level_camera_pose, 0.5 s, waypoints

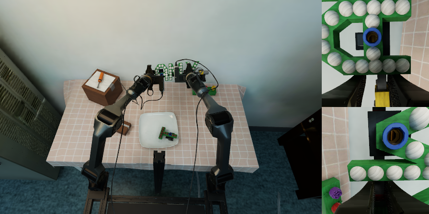R 171 818 774, -6 58 81, -7 -82 57, 12. L -30 816 758, 23 52 82, 4 84 -54, 31. Camera 1019, 2 84 54, 100 -2 0
R543704443494558581493418557012 L492704439523552582504584446031

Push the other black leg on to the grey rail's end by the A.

R544705444495558581495419558000 L492704440521554582504583444032
